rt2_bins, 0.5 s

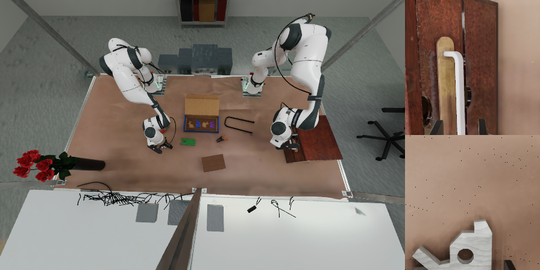R 615 -309 12, 1 -1 -100, -48 -88 1, 88. L 599 645 215, -4 64 -76, 4 -76 -64, 35. Camera 854 35 1063, -31 -2 -95, -2 100 -1

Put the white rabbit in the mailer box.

0 128 128 128 128 128 128 0 128 128 128 128 128 128 153
